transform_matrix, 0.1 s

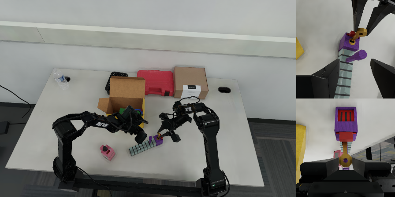R 283 -96 122, -39 69 -61, -87 -49 0, 26. L 261 7 175, 15 -63 -77, -75 -58 33, 41. Camera -138 -41 1136, 55 3 -84, 9 -100 2
right matrix: 0.298 -0.872 -0.387 0.283 -0.536 -0.489 0.688 -0.096 -0.790 0.002 -0.613 0.122; gripper: 0.026
left matrix: 0.650 -0.745 0.149 0.261 -0.522 -0.580 -0.625 0.007 0.552 0.328 -0.766 0.175; gripper: 0.041

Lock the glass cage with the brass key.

right matrix: 0.296 -0.872 -0.391 0.283 -0.533 -0.490 0.690 -0.095 -0.793 0.004 -0.609 0.121; gripper: 0.000
left matrix: 0.651 -0.745 0.149 0.261 -0.522 -0.581 -0.625 0.007 0.552 0.328 -0.767 0.175
